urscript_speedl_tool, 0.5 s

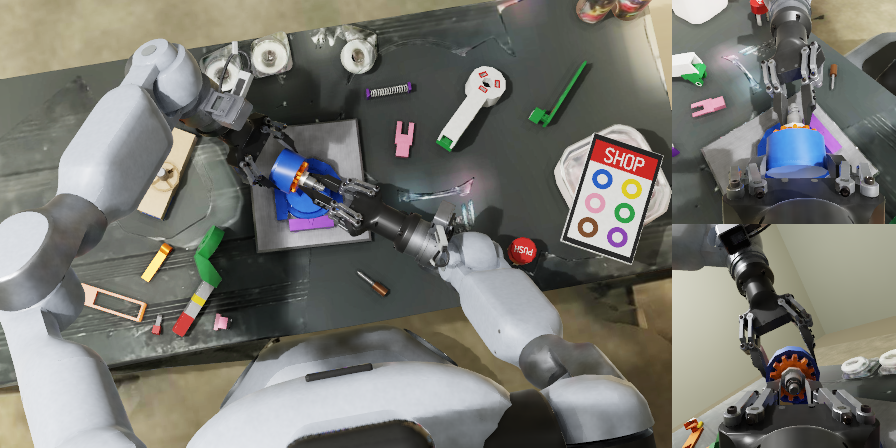R -45 1382 294, -89 -1 46, 41 41 81, 27. L -82 1378 314, 51 82 -26, -45 0 -89, 64. Camera 1500, 0 99 16, 100 0 0

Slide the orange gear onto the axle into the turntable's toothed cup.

speedl(in_tool([-0.002, -0.001, -0.001, 0.00, 0.00, 0.00]), a=5) # right
rq_move(134) # right
speedl(in_tool([0.000, 0.000, 0.000, 0.00, 0.00, 0.00]), a=5) # left
rq_move(192) # left
